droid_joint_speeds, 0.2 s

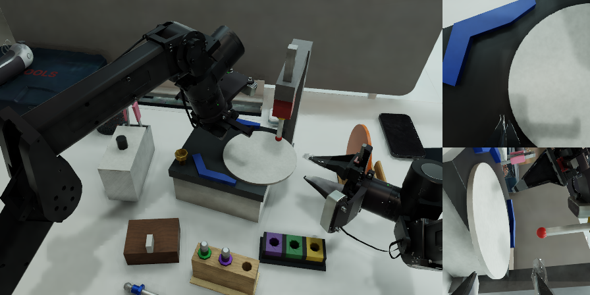R joints 0 111 49 55 -66 -88, 429 -151 131, 40 91 -7, 19 -1 98, 38. L joints -30 138 148 -76 -2 -1, 479 33 141, 32 -16 -93, -47 -88 -1, 0. Camera -26 -71 606, 70 15 -70, 20 -98 0

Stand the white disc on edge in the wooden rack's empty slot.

[0.08, 0.07, -0.02, 0.09, 0.10, -0.22, 0.58, 0.00, 0.00, 0.01, -0.01, 0.00, 0.00, 1.00]
